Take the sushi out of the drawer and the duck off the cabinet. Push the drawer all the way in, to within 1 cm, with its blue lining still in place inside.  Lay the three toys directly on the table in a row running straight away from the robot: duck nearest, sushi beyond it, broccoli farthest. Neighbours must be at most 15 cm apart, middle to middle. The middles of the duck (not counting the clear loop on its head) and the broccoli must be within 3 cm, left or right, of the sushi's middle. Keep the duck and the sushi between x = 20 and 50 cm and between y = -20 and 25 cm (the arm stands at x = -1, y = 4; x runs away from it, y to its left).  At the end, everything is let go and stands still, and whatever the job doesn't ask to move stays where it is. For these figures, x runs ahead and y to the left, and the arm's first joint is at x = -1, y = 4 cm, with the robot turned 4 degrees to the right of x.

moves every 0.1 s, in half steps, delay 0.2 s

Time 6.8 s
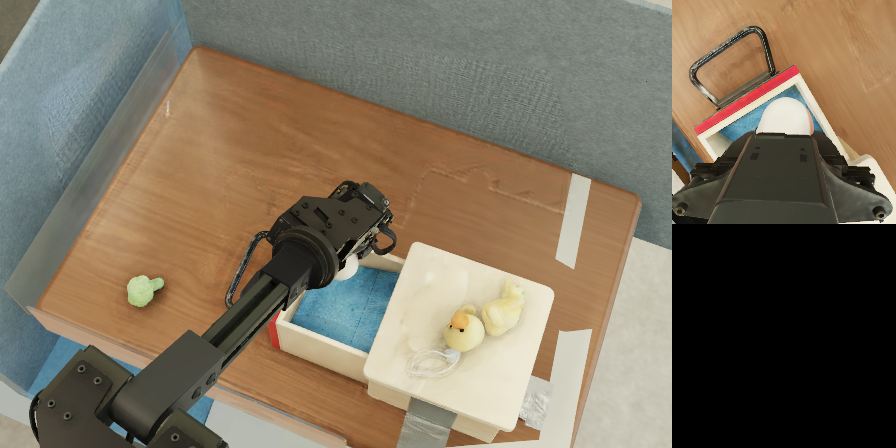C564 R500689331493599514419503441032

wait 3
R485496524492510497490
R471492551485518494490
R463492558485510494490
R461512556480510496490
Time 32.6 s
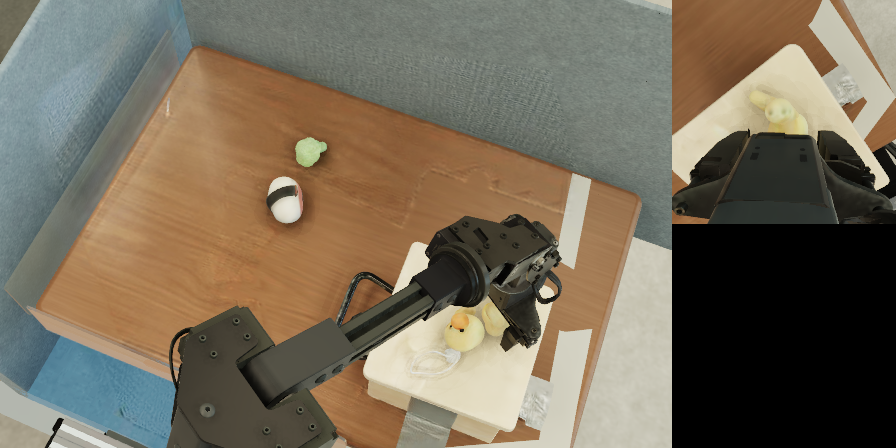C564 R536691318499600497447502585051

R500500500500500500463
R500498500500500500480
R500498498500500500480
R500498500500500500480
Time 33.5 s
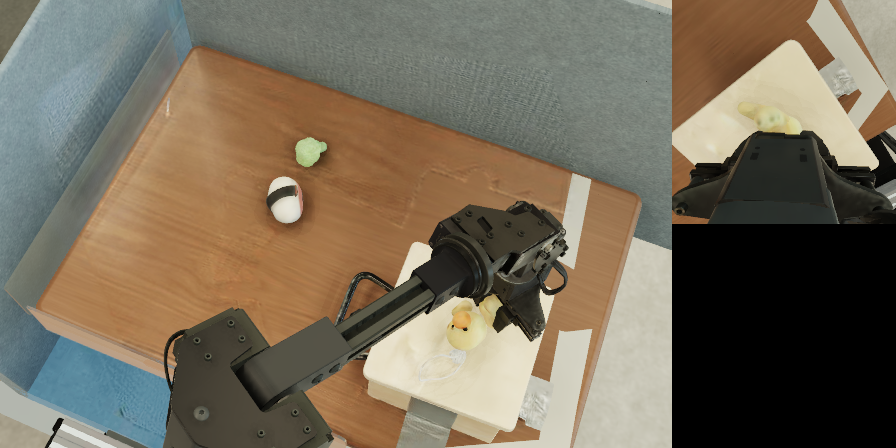C564 R536685318497600496447502585021

R502496498
hold
R473496509
R445494519
R432492526
R430500528
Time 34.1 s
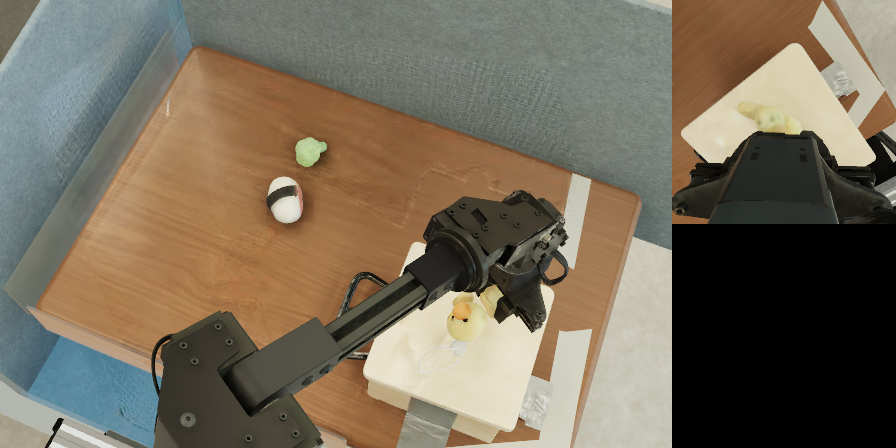C564 R534682319498600497447502585021

R430508528
R432510528
R434518526
R436524526
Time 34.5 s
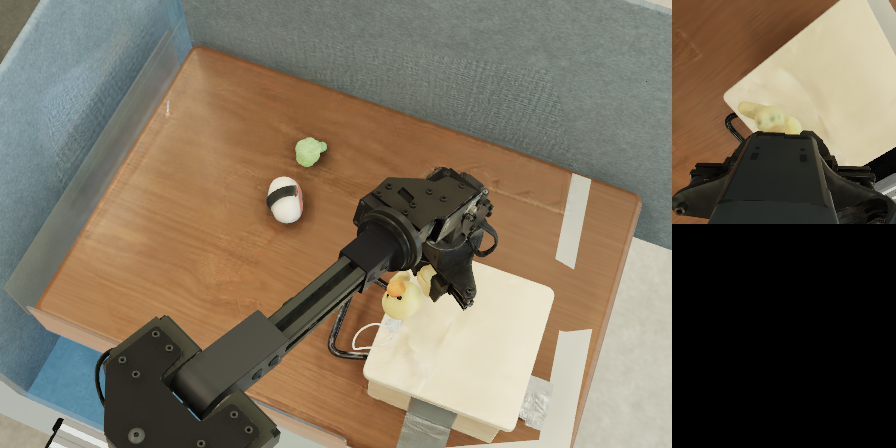C564 R519683324497600496447502585021

R436528524
R438532525
R441536523
R443538521
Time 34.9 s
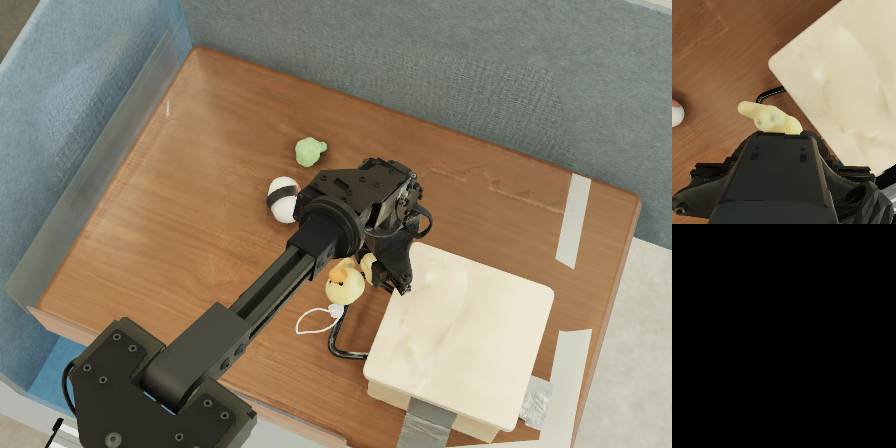C564 R508687329497600497448501585021

R443542519
R443544521
R443548519
R447552518
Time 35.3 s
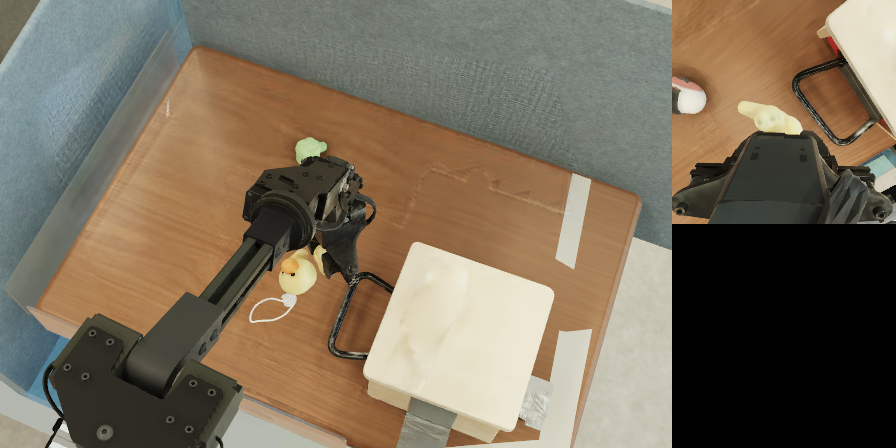C564 R495694334498600499448500585021

R450552516
R454552514
R469534508
R477532503
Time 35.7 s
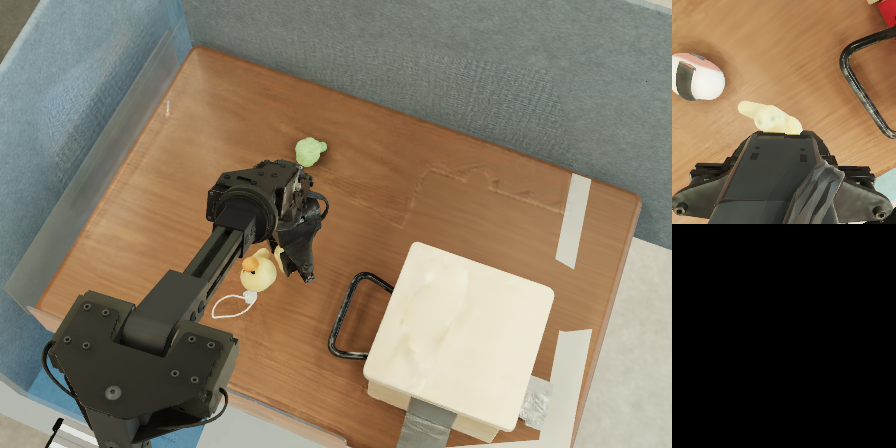C564 R485703338498600499448500585021

R483532504
R486534502
R488530500
R490524499
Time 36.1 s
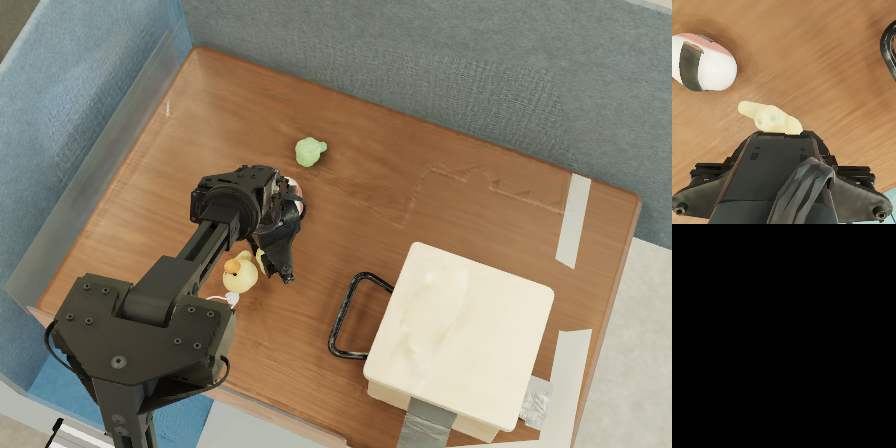C564 R481709340498600498447501585021

R492520499
R492520499
R492518499
R494518499
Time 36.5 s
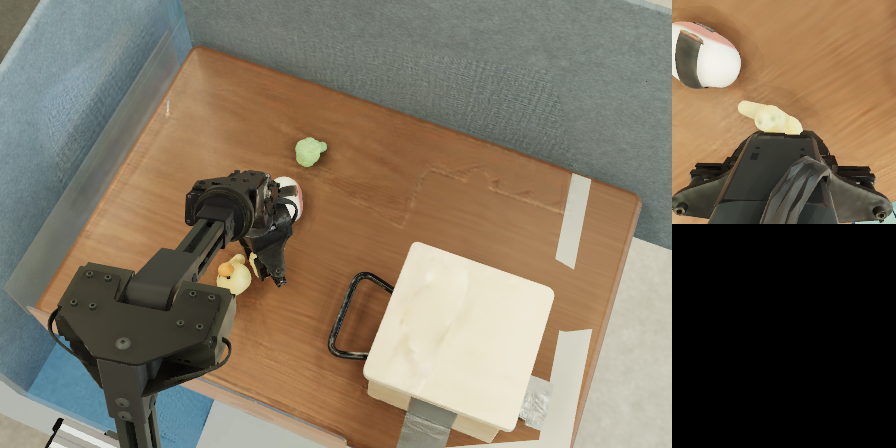C564 R479713341498600498447501585021

R494516499
R496512498
R498506498
R502504498
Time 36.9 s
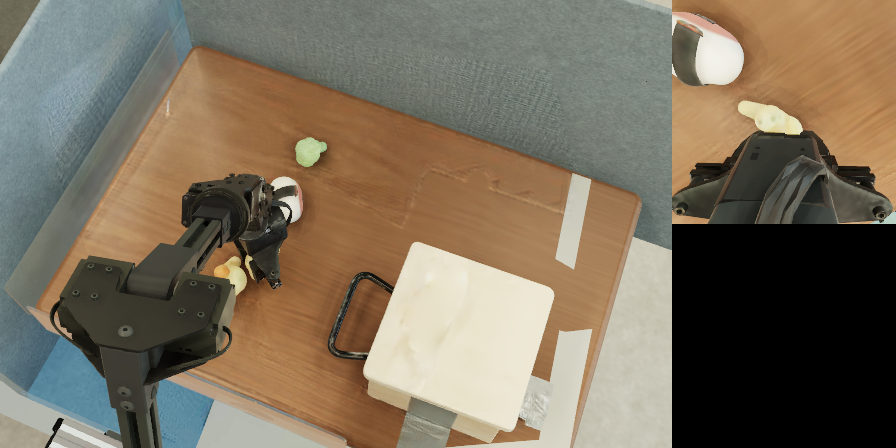C564 R477715341498600498447501585021

R502504498
R502504498
R502504498
hold
hold
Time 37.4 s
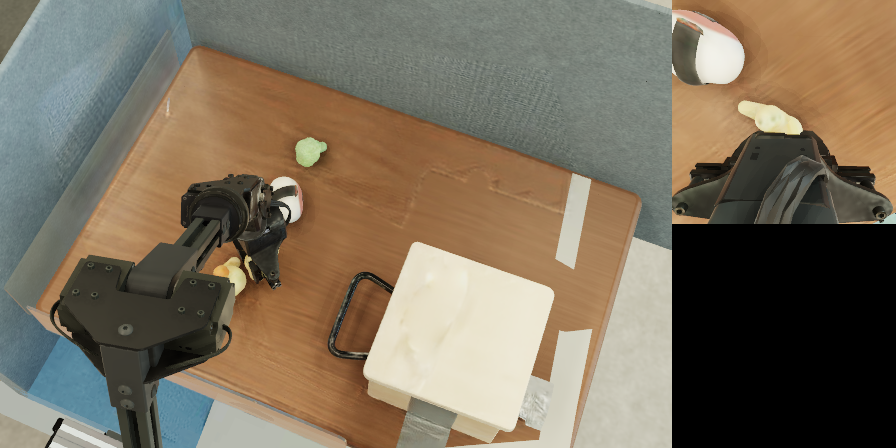C564 R477716341499600498447501585021

hold
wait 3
R498500500500500500531
R500500500502500500531
R500500500500500500524
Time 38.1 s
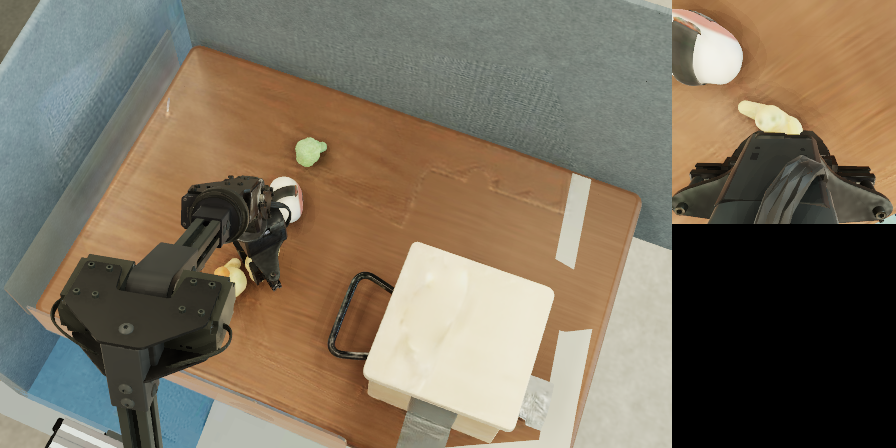C564 R477716341499600497447502585024

R500498500500500500506
hold
hold
hold
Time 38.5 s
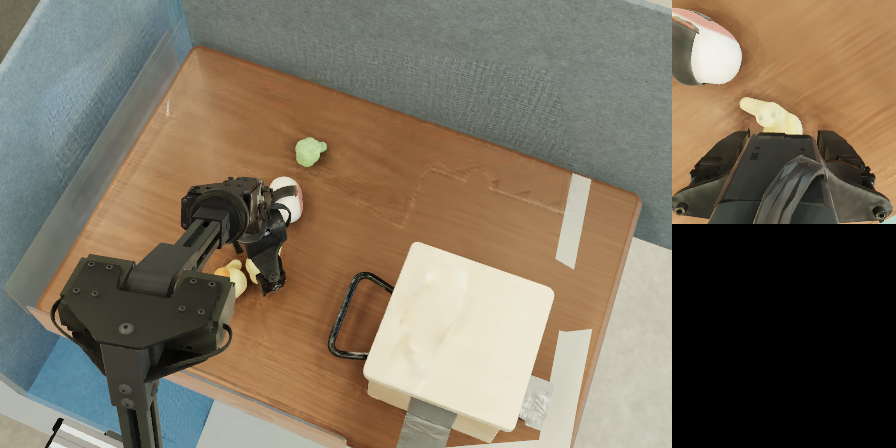C564 R477716341499600498447501585050

R490456499
R480414496
R474390499
R472388499
R481428506506500501500
R491472509506500501500
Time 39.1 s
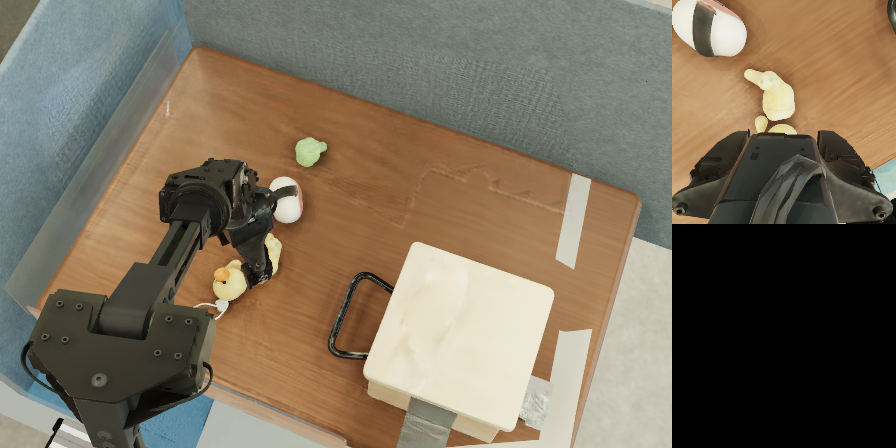C564 R474705338499600494446504584051

R496492503
R498496504
R498496504
R498496504
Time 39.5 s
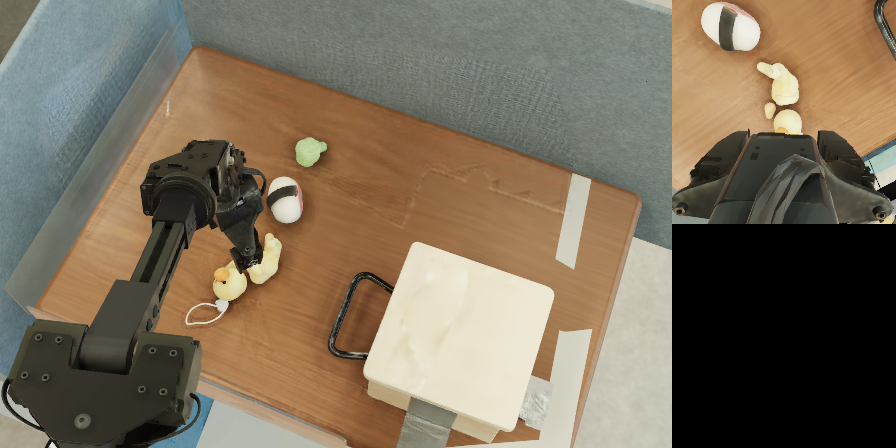C564 R473696339500600497446502584051

R498496504
hold
hold
hold
hold
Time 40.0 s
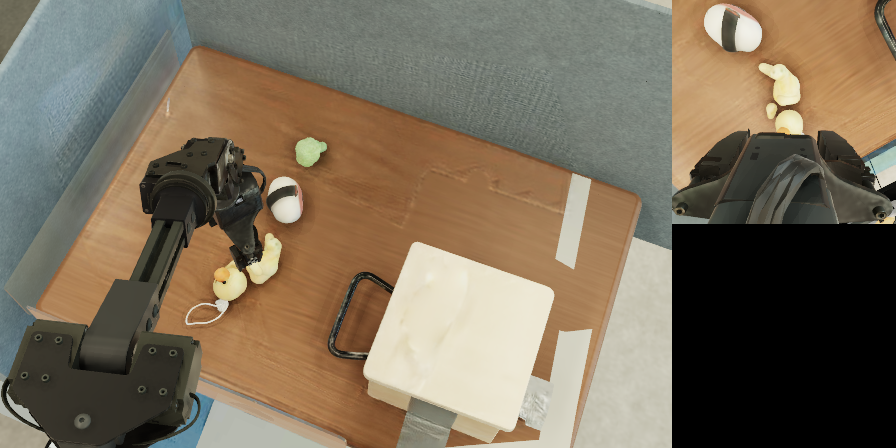C564 R472696340500600498446502584051

hold
hold
hold
hold
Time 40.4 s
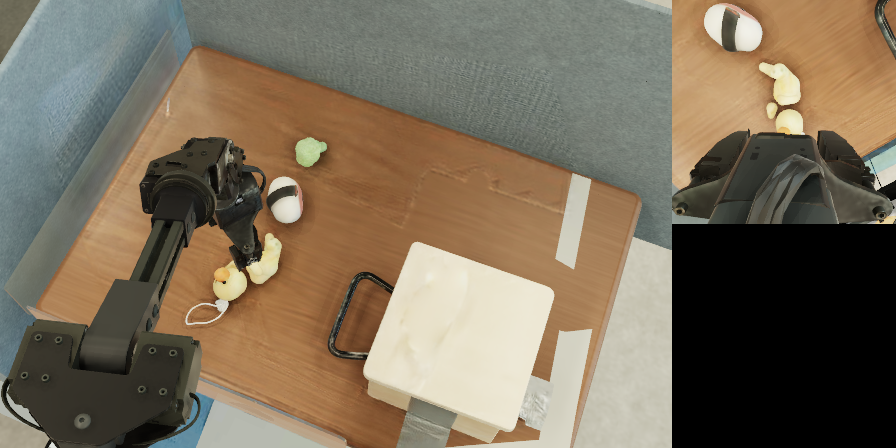C564 R472695340500600498446502584051

hold
hold
hold
hold
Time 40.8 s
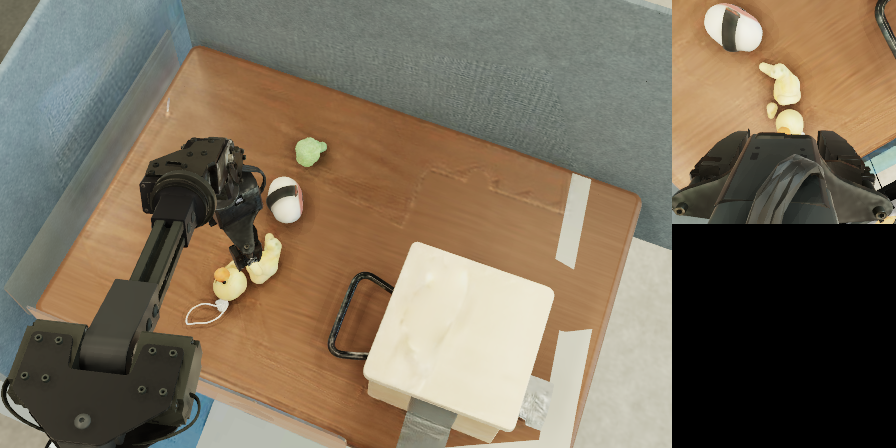C564 R472695340500600498446502584051

hold
hold
hold
hold
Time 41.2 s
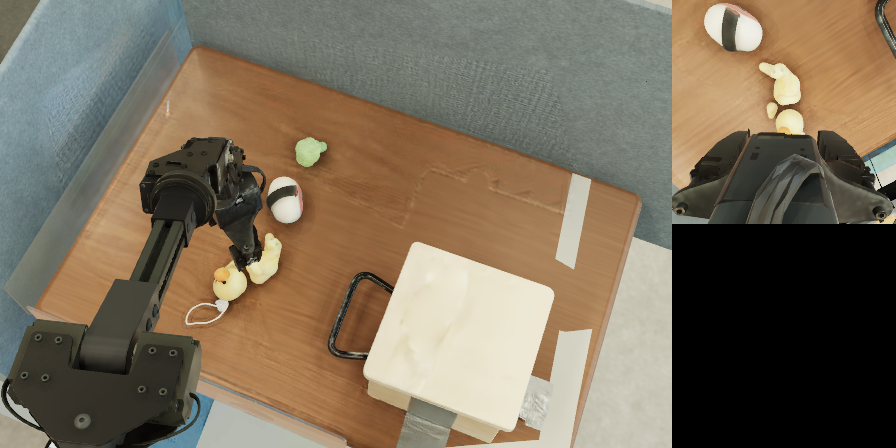C564 R472695340500600498446502584051

done
